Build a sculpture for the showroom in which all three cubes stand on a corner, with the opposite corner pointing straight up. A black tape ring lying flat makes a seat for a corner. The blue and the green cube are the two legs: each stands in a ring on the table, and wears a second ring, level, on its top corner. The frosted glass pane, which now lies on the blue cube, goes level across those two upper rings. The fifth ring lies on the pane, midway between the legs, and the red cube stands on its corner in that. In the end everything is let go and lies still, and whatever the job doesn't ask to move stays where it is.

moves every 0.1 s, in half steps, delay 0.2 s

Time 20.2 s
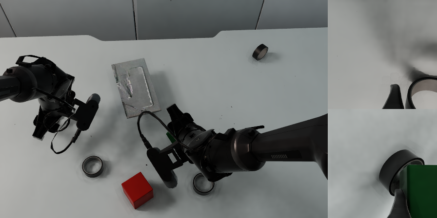C555 R511654341489578562449442563051 L431661357474593527467517407053

R506498500498504498524 L500500500500500500490
R507484490500502500516 L500482500500498500490
R507468482 L502464500
R510448467 L514436497509494493490
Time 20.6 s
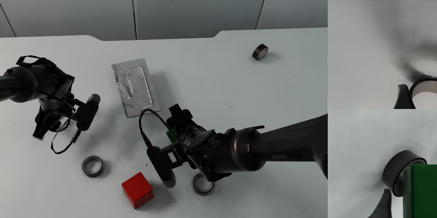C555 R512654340489578561451442566073 L431661357474593527467517407046

R517440455 L526410494517490485490
R537430460500510496500 L549400487528482470490
R554422469500516496500 L567404480535474458490
R585414486498524494500 L586416480538468446490
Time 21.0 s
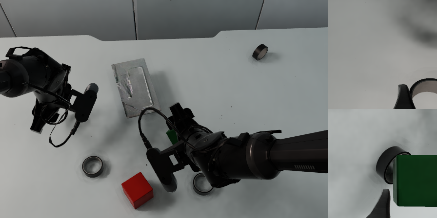C555 R511645335487578562452441564074 L432651358477592532472525407046

R607408495498528494500 L592424480540466441490
R618406500496532494500 L599434481536468436490
R626408504496534496500 L604440479535472432490
R616418504496532496500 L618446478532486434490
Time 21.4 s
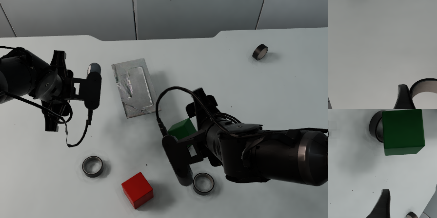C555 R523629332494577564459440568074 L444638356494587549498549413046

R602422503496528498500 L628448474532498436490
R576440503496522498500 L640452471532512438490
R558454502496516498500 L646454470534520440490
R534476500496510498500 L640462469524514435490
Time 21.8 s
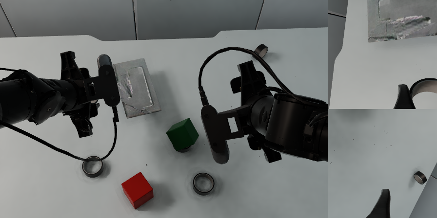C555 R540615333505577564470440574074 L463631352518575564522560423046

R518488499496506498500 L632468471515506431490
R510496499 L616484472497494426490
R508496501 L604500473485488425490
R506498500 L594518476475484424490
